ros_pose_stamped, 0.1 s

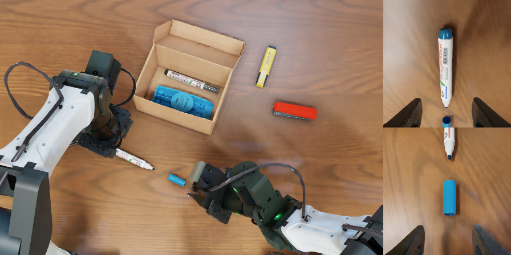R 181 -15 43, 34 70 -63, 90 -44 0, 39. L 272 157 79, -7 -12 -99, 89 -45 -1, 42. Camera 22 23 914, 32 -3 -95, -3 -100 3
right_pose: {position: {x: 0.1810, y: -0.0154, z: 0.0428}, orientation: {x: -0.765, y: -0.478, z: -0.366, w: 0.229}}
right_gripper: {position: 0.0394}
left_pose: {position: {x: 0.2717, y: 0.1569, z: 0.0792}, orientation: {x: 0.850, y: 0.523, z: -0.063, w: 0.031}}
left_gripper: {position: 0.0418}

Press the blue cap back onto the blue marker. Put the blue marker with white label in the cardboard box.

right_pose: {position: {x: 0.1909, y: 0.0036, z: 0.0348}, orientation: {x: -0.769, y: -0.477, z: -0.360, w: 0.227}}
right_gripper: {position: 0.0402}
left_pose: {position: {x: 0.2679, y: 0.1524, z: 0.0551}, orientation: {x: 0.849, y: 0.523, z: -0.066, w: 0.028}}
